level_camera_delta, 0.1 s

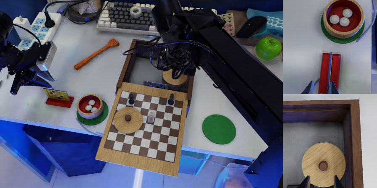R 97 483 433, 11 87 48, 97 0 -23, 25. L -257 519 409, 57 82 -3, -9 2 -100, 17. Camera 605, 0 82 58, 100 0 0

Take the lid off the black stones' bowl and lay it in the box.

R500500500500500500501 L494498497498507500501
